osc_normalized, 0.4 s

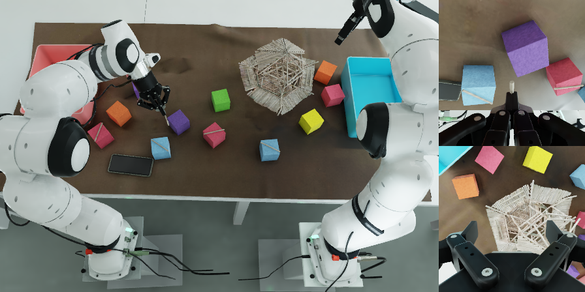R 595 -383 338, -10 22 -97, -79 58 21, 88. L 406 223 143, -38 -35 -85, 38 -90 20, 3. Camera -175 9 1197, 39 0 -92, 3 -100 1

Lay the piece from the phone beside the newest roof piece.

[0.000, 0.000, 0.000, 0.000, 0.000, 0.000, -1.00, 0.227, -0.278, 0.064, -0.095, -0.031, -0.058, 1.00]
